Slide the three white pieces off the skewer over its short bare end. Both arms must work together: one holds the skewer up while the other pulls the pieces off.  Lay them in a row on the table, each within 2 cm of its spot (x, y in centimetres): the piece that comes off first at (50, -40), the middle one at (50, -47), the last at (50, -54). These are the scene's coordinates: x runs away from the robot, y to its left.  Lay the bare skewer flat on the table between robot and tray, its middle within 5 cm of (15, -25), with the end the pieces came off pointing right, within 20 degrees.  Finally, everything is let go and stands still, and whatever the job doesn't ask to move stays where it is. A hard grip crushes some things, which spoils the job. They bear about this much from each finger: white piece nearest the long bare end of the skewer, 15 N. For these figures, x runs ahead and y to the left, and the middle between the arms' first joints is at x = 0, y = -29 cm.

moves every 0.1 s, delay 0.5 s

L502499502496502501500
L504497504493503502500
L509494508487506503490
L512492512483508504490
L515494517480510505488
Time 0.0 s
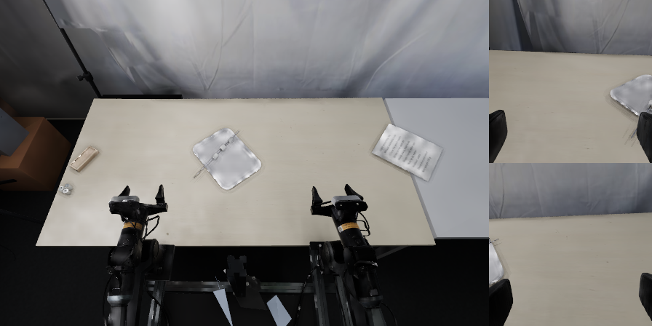C560 R565687335488526596599503512099 L421684337494524597600498507098

L515497520479511506493
L517501523479512506490
L519503525479513506493
L521507527480513505490
L521510529480512504492
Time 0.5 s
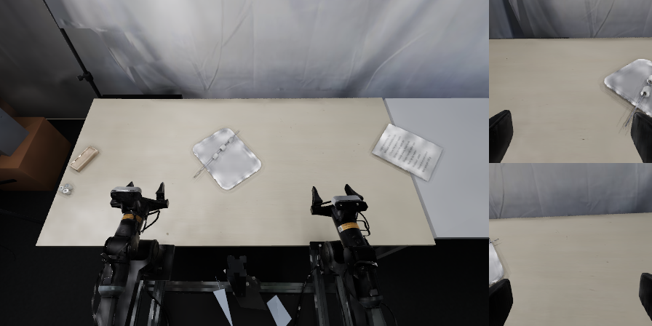C560 R565687335488526596599503512099 L424682340499538592600502501087

L523516529480512505489
L525520529480513505493
L526524528481513505490
L526527526482513505493
L521521518486509504500
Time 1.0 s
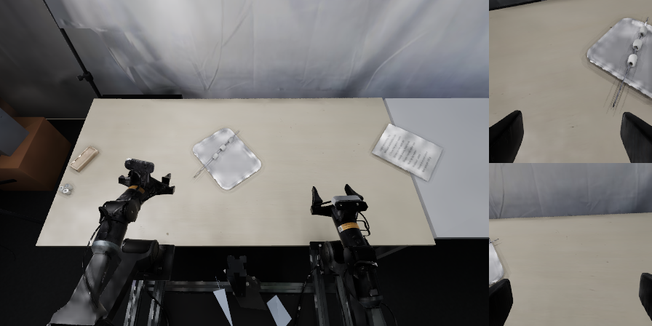C560 R565687335488526596599503512099 L431684351508566575598510481069

L520523516487509503493
L521527516486509503493
L520526515487509504500
L520527511488509503493
L519526509489508502493
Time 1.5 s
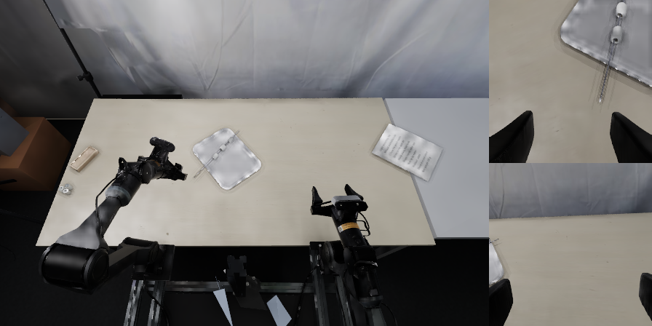C560 R565687335488526596599503512099 L440694362513584553592510463057

L517525507489507502500
L515521506491506502500
L512516504493505501500
L510514502494504501500
L509512501494503501500
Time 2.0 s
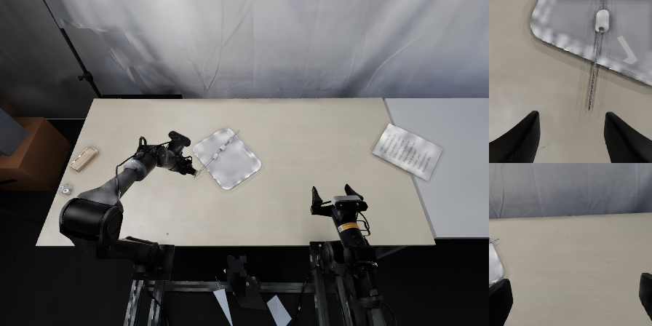C560 R565687335488526596599503512099 L447704368513592537587507451044

L509511500495503500500
L508510500495503500500
L508510500496503500500
L508510500496502500500
L508509499496502500500
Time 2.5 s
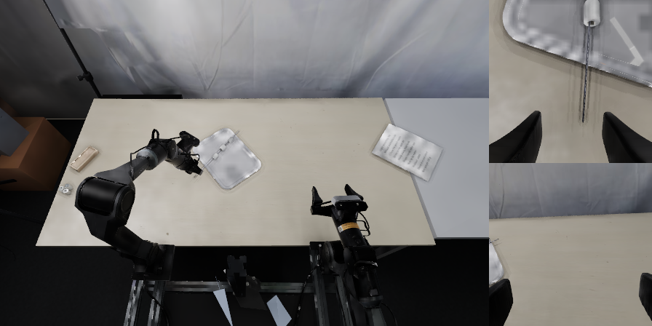C560 R565687335488526596599503512099 L450711370513595529584505446044

L507506499497502500500
L505503499
L504502498
L504502498
L504502498
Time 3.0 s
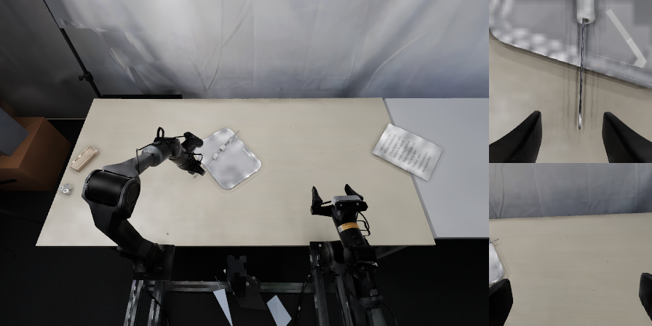C560 R565687335488526596599503512099 L452714371513596525582504443044

L503502498
L502501499
hold
hold
hold
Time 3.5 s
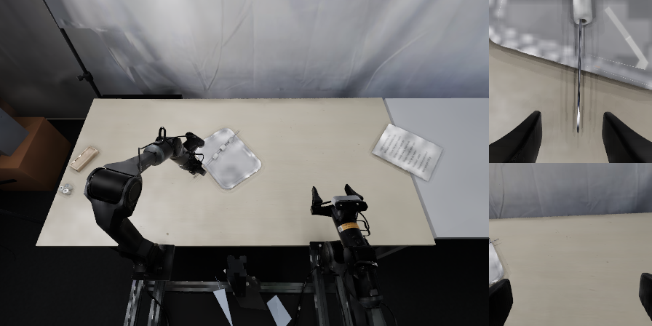C560 R565687335488526596599503512099 L453715371513596524582503442044

hold
L501510499500500500487
L501518499500500500487
L501523499500500500494
L500517499
L500514500501500500490
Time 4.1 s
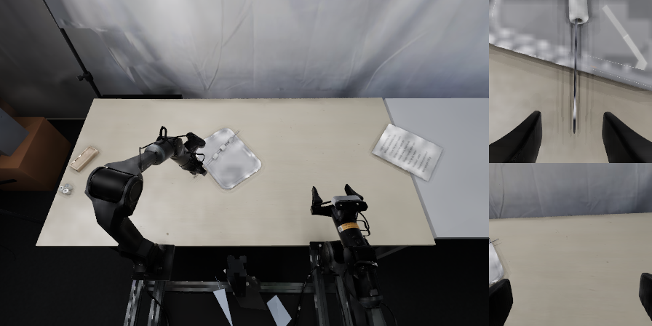C560 R565687335488526596599503512099 L453715371513597522581502442044

L499513500501500500490
L499513500501500500495
L499513499
L499511499
L499511499
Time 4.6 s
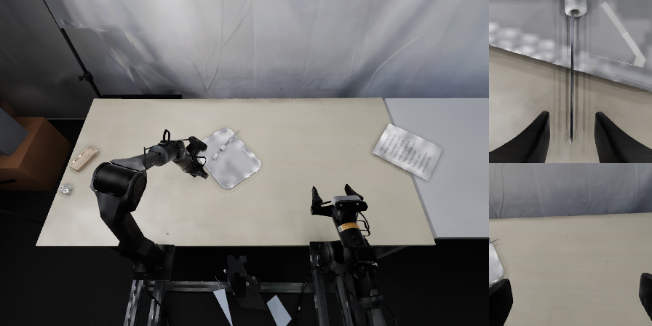C560 R565687335488526596599503512099 L454721370514597521581501442030

L498511499
L498509499
L498506499
L498504499
L498503499
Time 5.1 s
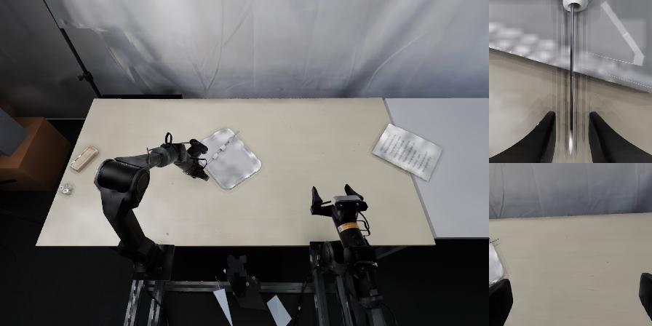C560 R565687335488526596599503512099 L454725370514597522581501441023

L498503499
L498502499
hold
hold
hold
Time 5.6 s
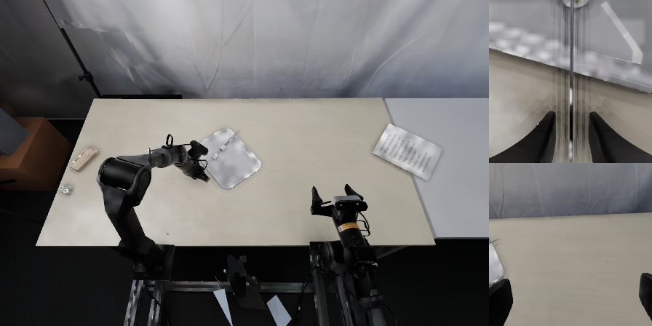C560 R565687335488526596599503512099 L454727370514597522581501441023

hold
L500500500500500500477
L500500500500500500477
L500500500500500500492
hold
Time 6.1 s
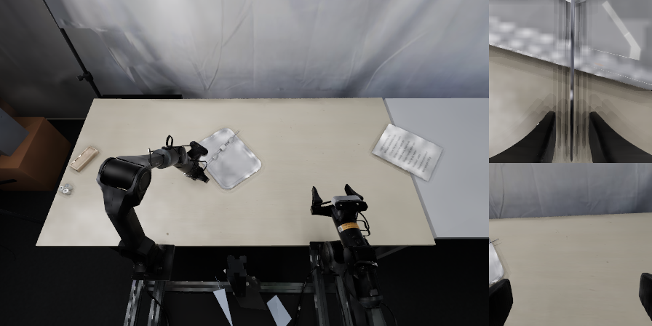C560 R565687335488526596599503512099 L454728370514597522581502441023

hold
hold
R498498501498498498500 L500492500
R496496502495497495500 L500484501
R492492504490493491492 L501481501500505500499
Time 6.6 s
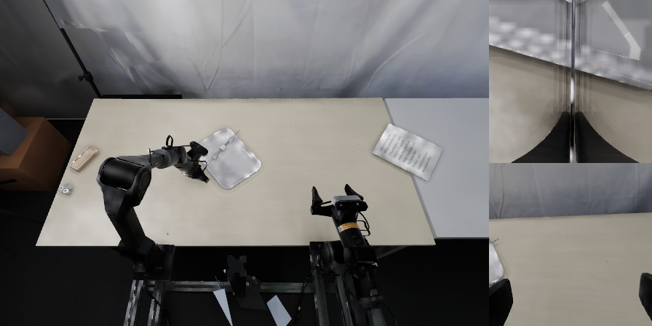C560 R565687335488526596599503512099 L454728370514597522581502441002

R488489507487491487492 L501479503501510501499
R485488510486488485491 L501481505501515501499
R484489512486486484495 L500483507502518501499
R483491515486485484492 L500485507502518500499
R482493517486483485494 L501486506501518500499
R479495519486482487492 L502487506501518499499
R477495521486480489495 L502488506500518500499
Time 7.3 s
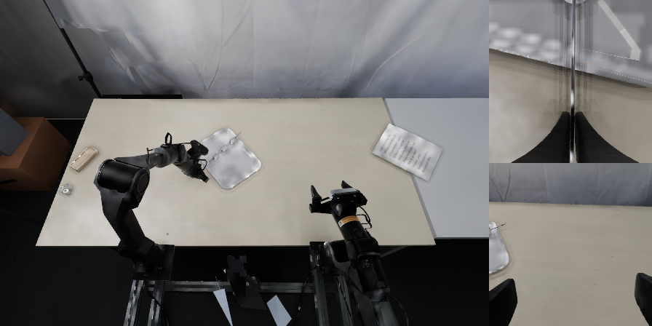C560 R561684337483540590598495521089 L454724369515597519576501435002

R476497523487480490493 L502490506500517500499
R477500524488480489494 L502492506499517500499
R475503525489479491492 L502493506499517500499
R473505525489479492494 L502493506499518500499
R470509525489477493492 L502493506499518500499
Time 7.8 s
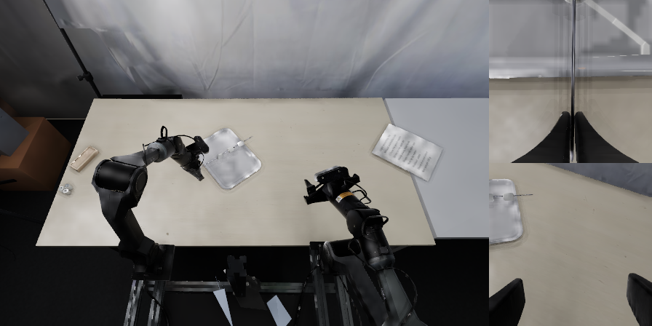C560 R554680343474561575588482545077 L454720371520597517556503418002

R469511526490477494494 L502493506500518500499
R468514526490476495492 L501494506500517499499
R467517526491476496495 L501494506499517499499
R477511516494483498500 L501495504499511499499
R477513515494483499494 L501495504499511500499
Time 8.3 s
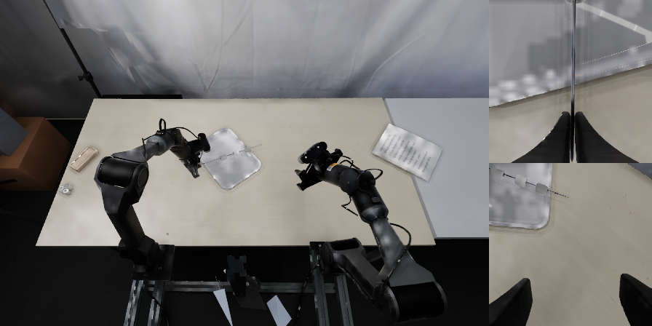C560 R546681353466574557571481567066 L455718373522597512537503407002

R474517517494481500494 L502495504499512500499
R477515514495484500500 L501495504499511500499
R476518513495483501494 L500496502499510500499
R474520514495482502494 L499496502499508500499
R476519512495483502500 L499497502499506500499
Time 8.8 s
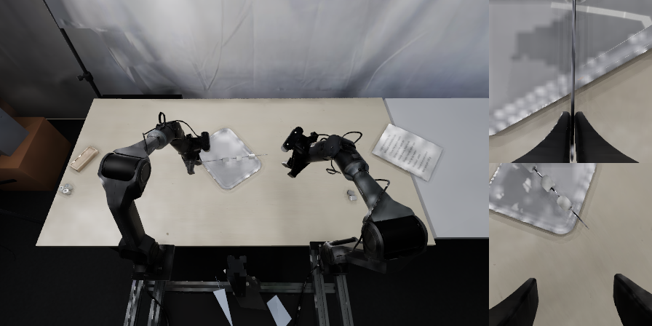C560 R535687364457583535547488587055 L455717375525597507514504401002

R477519509496484502495 L498497501499504500499
R480517508496486503495 L498497500
R481516507497487503500 L498497500
R483514505497489503500 L498497500
R485511503497491502500 L498497500
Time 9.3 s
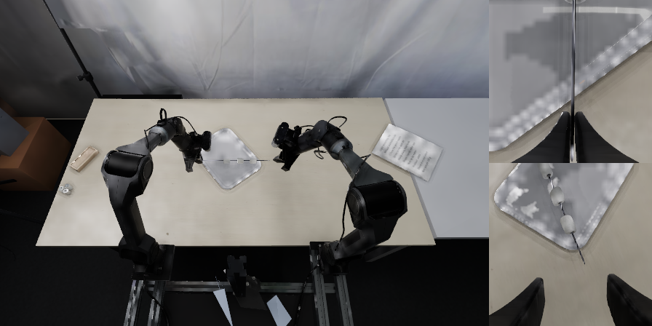C560 R526695372451585519526494596048 L456716377526597504501504400002

R488509502498492502500 L499497500
R490508500498493502500 L499498500
R490507500498494502500
R490506500498494502500
R490506500498494502500
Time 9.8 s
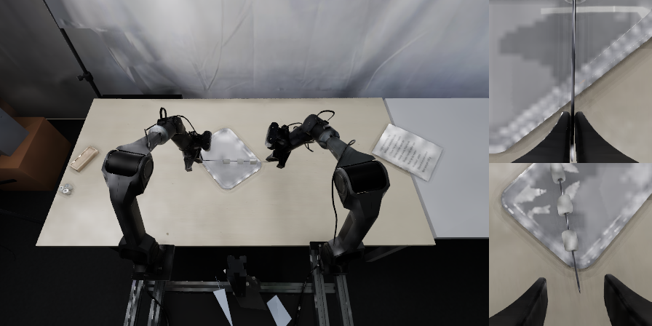C560 R520702376447584508512498599043 L456716377526597503500503400002

R491506499498494502500
R493504498498496502500
R494502497499497502500
R495500497499498502500
R496500497
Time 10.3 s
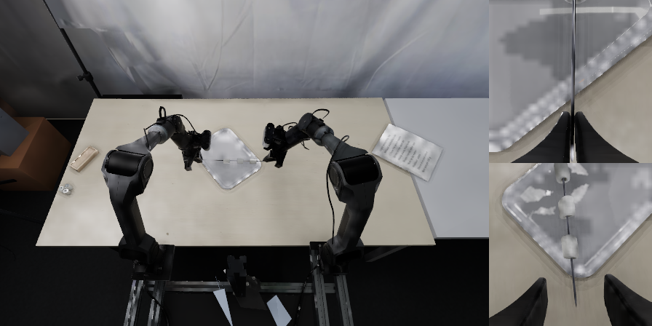C560 R518705378445584504505499600043 L455716377526597502500503400002

R496500497
R497500497
R497501497
R498500498
hold
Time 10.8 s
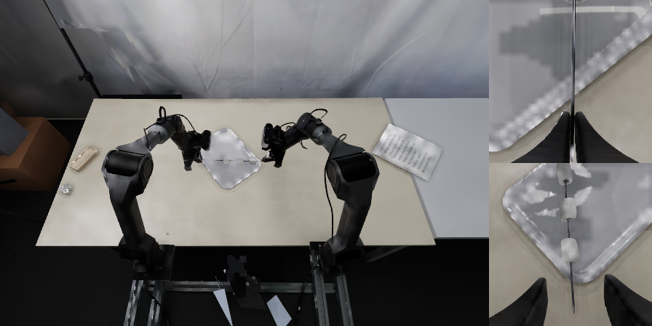C560 R517706378444583502503499600043 L455716377526597502499503400002

hold
hold
hold
R494506501500499500495
R488513501500499500495
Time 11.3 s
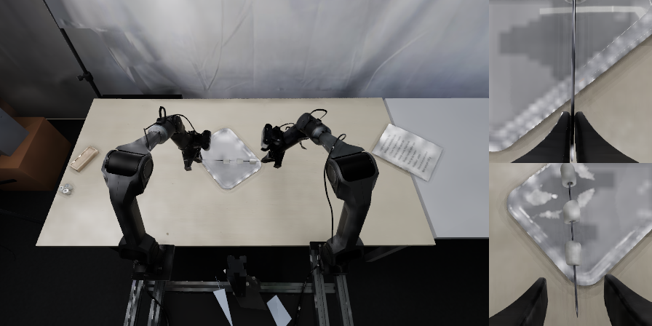C560 R516706377444583501502501600043 L455716377526597502499503400002

R483519502500499500491
R483520504501500499491
R486518505502501499493
R489514506
R493510506
R495509505
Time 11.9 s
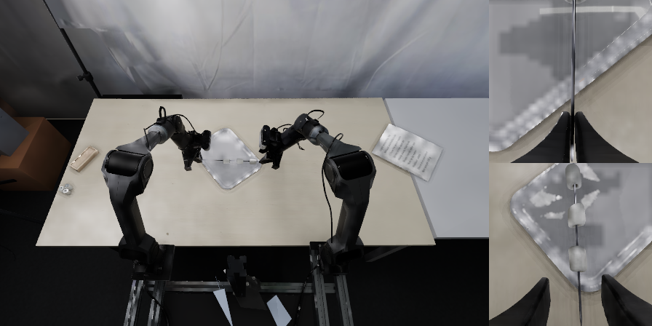C560 R513710376443582497499503600036 L455716377526597502499503400002

R497508506
R497508505
R497508505
R496508505
R497508504
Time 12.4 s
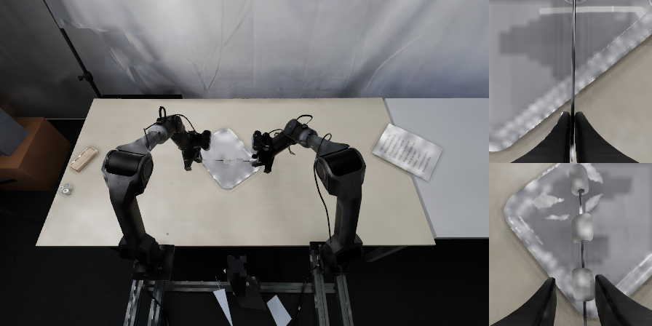C560 R507715376444583497499502600029 L455716377526597502499503400002

R499506504
R500503504
R501502504
R502502504
R502502504
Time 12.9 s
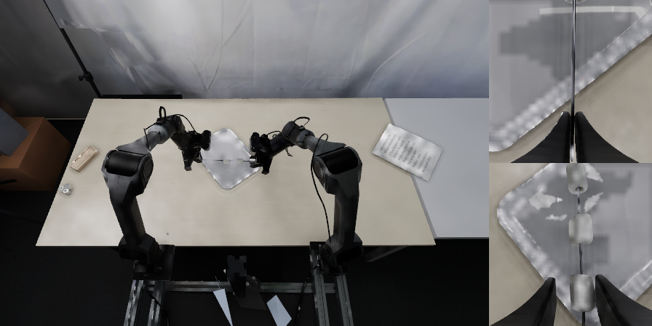C560 R506718377444583498499502600029 L455716377526597502499503400002

R502501504
R501501503
hold
hold
hold
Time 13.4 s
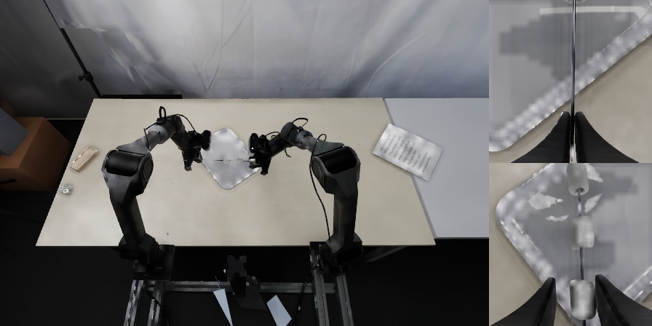C560 R505719377444583498499502600029 L455716377526597502499503400002

hold
hold
R500500499500499500495
R500500499500499500495
R500500499500500500491
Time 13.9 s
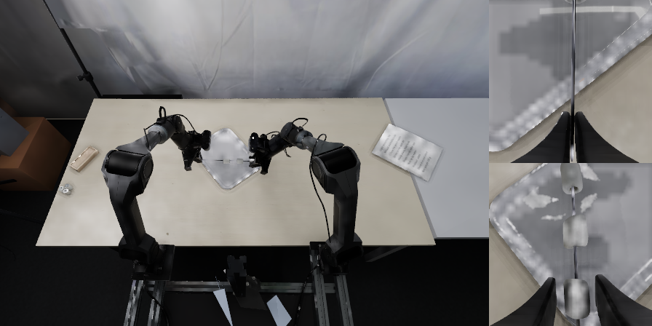C560 R505719378444583500500500600029 L455716377526597502499503400002

R500500499500500500491
R500500499500500500491
R500500499500500500491
R501500499500500500495
R501501499500500500495
R512499499500500500495
R522497499500500500505
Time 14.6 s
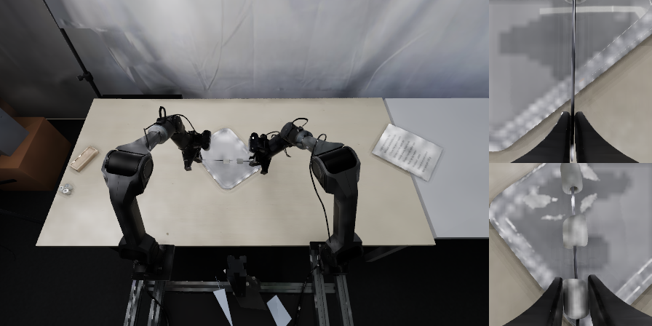C560 R505719378444583500500500600018 L455716377526597502499503400002

R535497499
R542497498
R544496497
R544496497
R542496507500502500500
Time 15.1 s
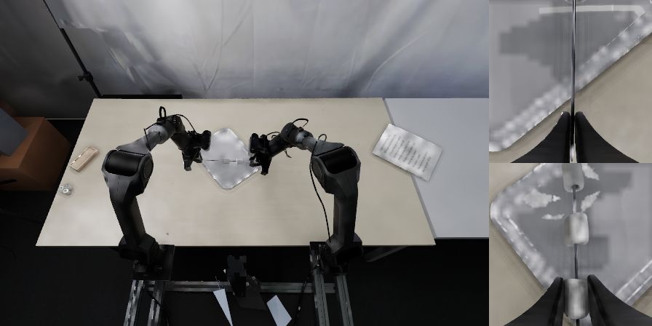C560 R507720377444583500500500600018 L455716377525597502499503400002

R539497516500506500500
R529497517500506500500
R512497526500507500500
R498498533499509501500
R490499539499511501500
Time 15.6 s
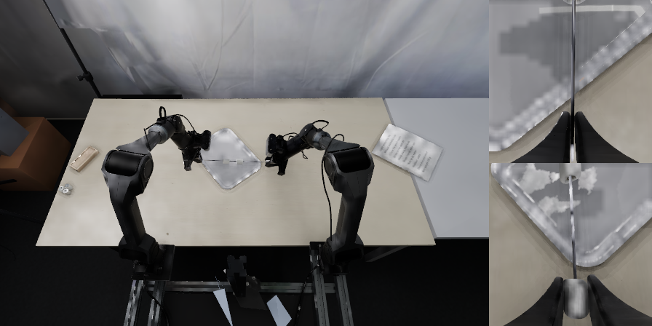C560 R524720378444583501502501600018 L455716377525597502499503400002

R491499530499509501500
R490499532499509500500
R489499537500511500500
R488499543500513500500
R491499533500510500500
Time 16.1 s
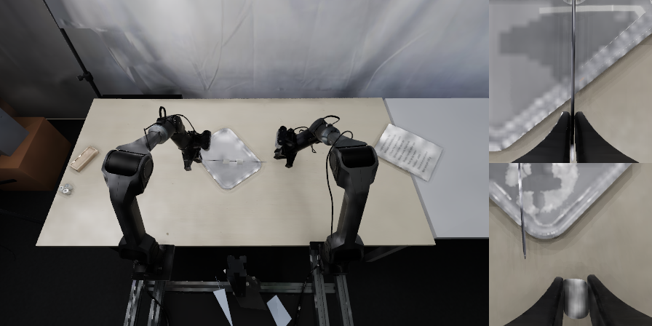C560 R530720387444583508513499599018 L455716377525597502499503400002

R492505529500509499500
R493510527500508499500
R494512526500509499500
R496510524501508500500
R497507520501506500500
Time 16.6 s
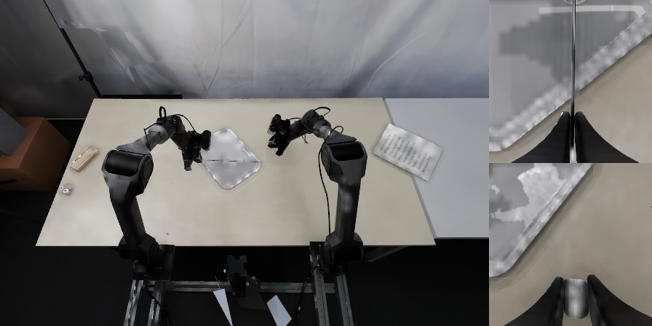C560 R524720402445582515528501596018 L455716377525597502499503400002

R498507514501504500500
R499507509
R500507507
R500506506
R500505506
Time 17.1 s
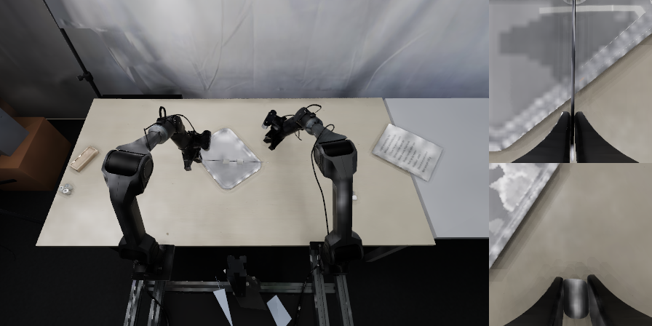C560 R521726410447583519536502593018 L455716377525597502499503400002

R499504506
R499502506
R499500505
R499498505
R499497505
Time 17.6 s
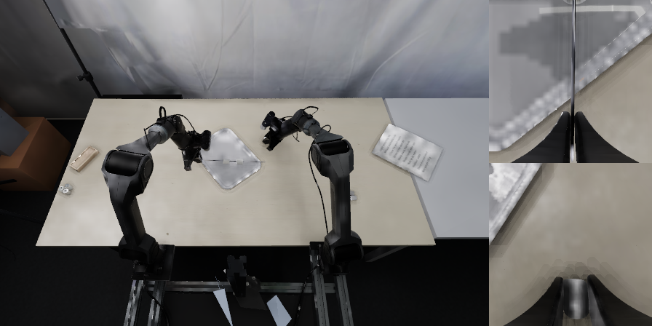C560 R521730411448583519538502593018 L455716377526597502499503400002

R499497505
R500497505
R500497504
R500498503
R499499501
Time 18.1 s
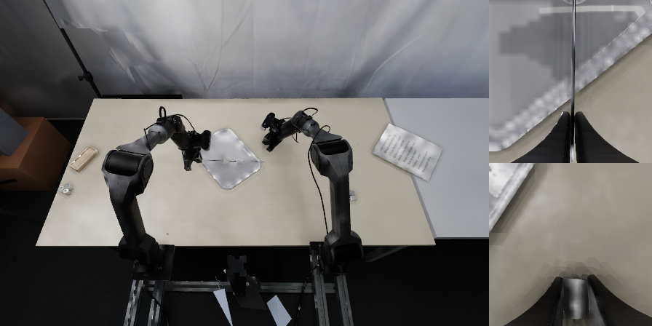C560 R521731411448583520538502592018 L455716377526597502499503400002

R500499501
hold
hold
hold
hold
R500501499500500500514
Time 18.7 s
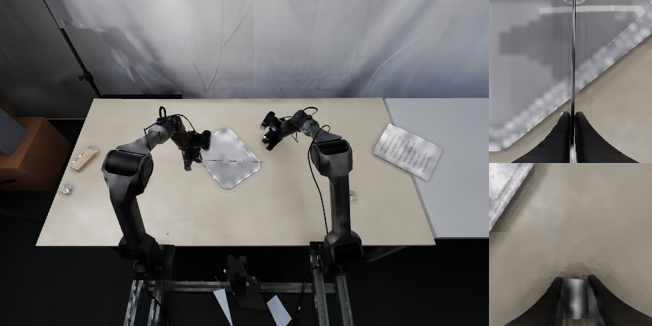C560 R521730413447582521538501592018 L455716377526597502499503400002

R500501499500500500514
R500501499500500500508
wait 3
R499488497500499499500
R498475494500498499500
R490461481500491499500
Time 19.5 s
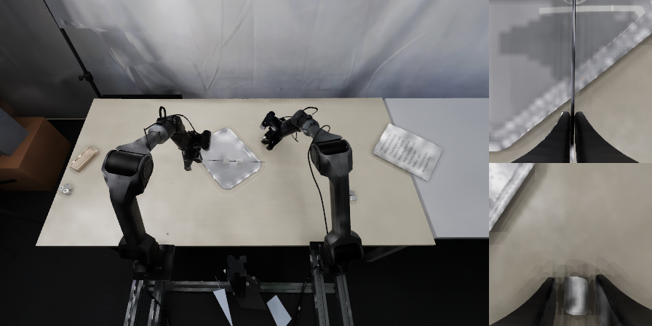C560 R521730413447582521538501592030 L455716377526597502499503400002

R483451468499485500500
R477461458498483500500
R476476455498483499500
R477487455499484499500
R485493467499488499500
R485492468499489499500
R482490466499489500500
R479489460499487500500
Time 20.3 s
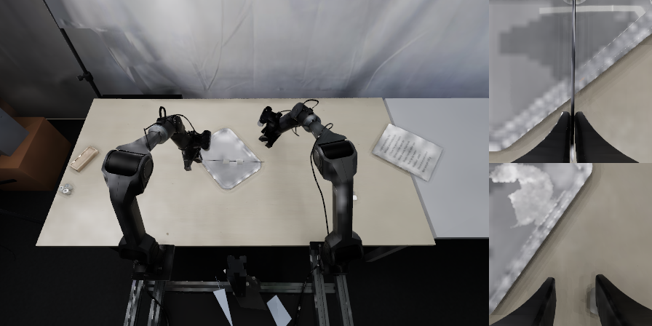C560 R515716404445582514525500597030 L455716377526597502499503400002

R483490468499489501500
R480496471499493501500
R479501474499496501500
R480503476
R481502481
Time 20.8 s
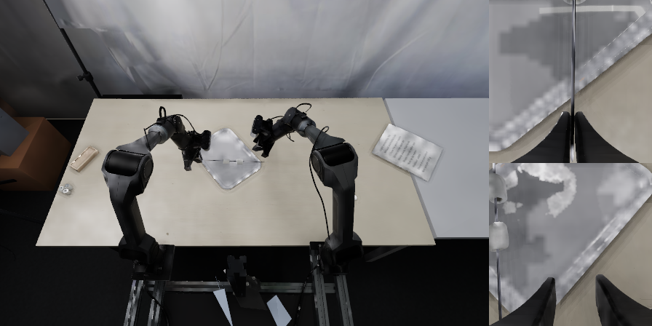C560 R508714392445583506511500599030 L455716377526597502499503400002

R487500488
R490501495
R493503499
R493504500
R494507499
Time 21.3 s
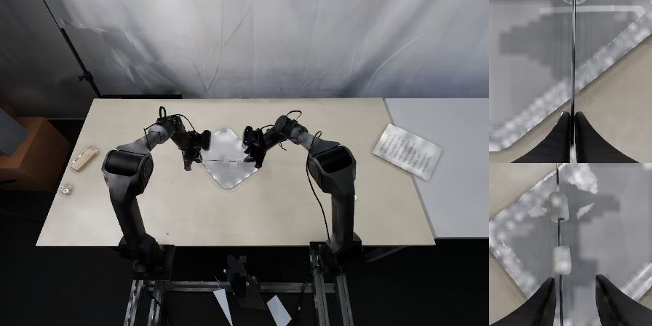C560 R499715379444583499501502600030 L455716377526597502499503400002

R495509499
R495510499
R495510499
R496508499
R498505499
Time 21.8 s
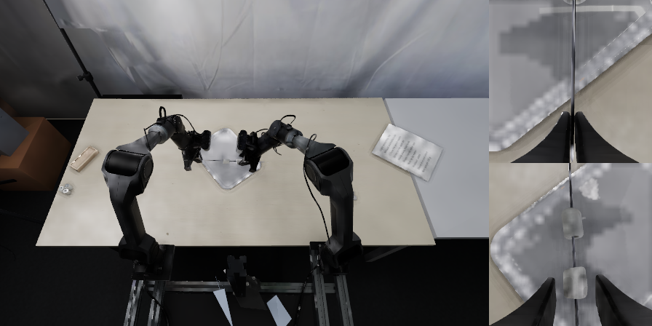C560 R495716378443582501501500600030 L455716377526597502499503400002

R499502499
hold
hold
R500501500500499500495
R500501500499499500495
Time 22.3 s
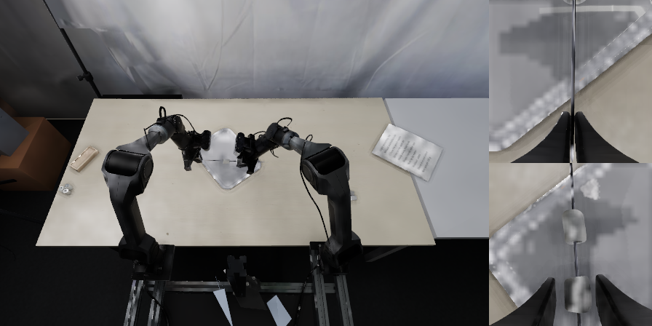C560 R493719378444583500501501600030 L455716377526597502499503400002

R500501500499499500491
R500500501500500500491
R500498501501500500491
R500498501501500500491
R500498501500500500491
R500498501500500500495
